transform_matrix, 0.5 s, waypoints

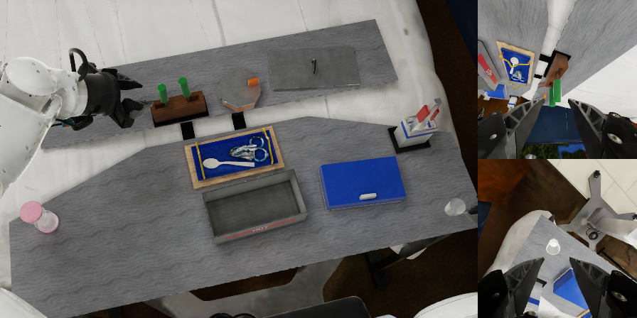R 227 -439 243, 15 10 -98, -56 83 0, 50. L 562 147 313, 29 -65 -70, 92 40 0, 42. Camera 72 65 1143, 35 -8 -93, -22 -98 0
right matrix: -0.814 -0.562 0.147 0.227 -0.553 0.827 0.100 -0.439 -0.178 0.000 -0.984 0.243; gripper: 0.050
left matrix: -0.281 0.915 0.289 0.562 0.646 0.403 -0.648 0.147 -0.710 0.005 -0.705 0.313; gripper: 0.042

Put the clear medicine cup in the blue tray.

right matrix: -0.813 -0.562 0.149 0.228 -0.553 0.827 0.100 -0.442 -0.180 -0.001 -0.984 0.223
left matrix: -0.281 0.915 0.289 0.562 0.646 0.403 -0.648 0.147 -0.709 0.005 -0.705 0.313
